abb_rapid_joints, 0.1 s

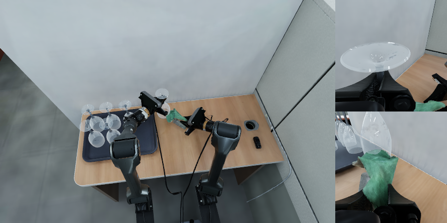R joints -24 114 -44 -85 -60 29, 384 -98 64, 57 71 -41, 78 -63 -1, 25. L joints 0 104 -56 68 -53 -43, 452 2 200, 66 -73 -18, -74 -67 -1, 7. Camera -173 26 1047, 54 -4 -84, -11 -99 -3
T_ROB_R: MoveAbsJ [-24.3,114.3,-44.2,-85.2,-60.2,28.9], vmax, fine, tool0;
T_ROB_R: g_MoveTo 25.1;
T_ROB_L: MoveAbsJ [-0.5,104.3,-55.7,67.5,-52.7,-42.8], vmax, fine, tool0;
T_ROB_L: g_MoveTo 6.9;

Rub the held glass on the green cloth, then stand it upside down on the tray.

T_ROB_R: g_MoveTo 0.0;
T_ROB_L: MoveAbsJ [1.6,105.9,-58.6,75.9,-58.3,-47.2], vmax, fine, tool0;
T_ROB_L: g_MoveTo 0.0;
